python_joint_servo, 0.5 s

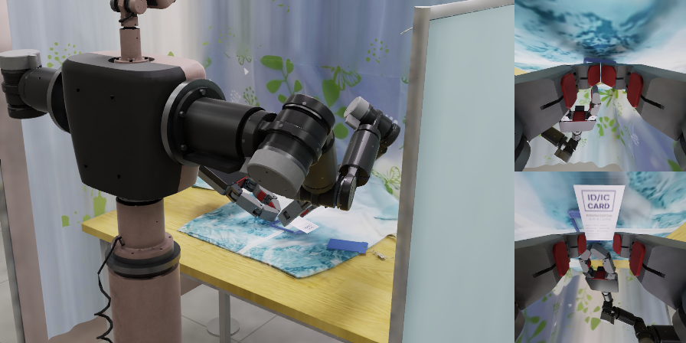R joints -50 106 -101 73 35 -92 -59, 491 -51 61, 9 71 -70, -99 10 -2, 54. L joints -3 92 -128 31 -27 53 -87, 528 24 27, 15 -85 -50, 98 18 0, 3. Camera -843 -989 752, 74 59 -33, 62 -78 0
right.servo_j([-0.876, 1.858, -1.760, 1.271, 0.614, -1.605, -1.037])
right.gripper.move(0.054)
left.servo_j([-0.052, 1.606, -2.227, 0.535, -0.476, 0.918, -1.522])
left.gripper.move(0.003)

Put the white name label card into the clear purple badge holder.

right.servo_j([-0.796, 1.860, -1.807, 1.064, 0.656, -1.470, -1.074])
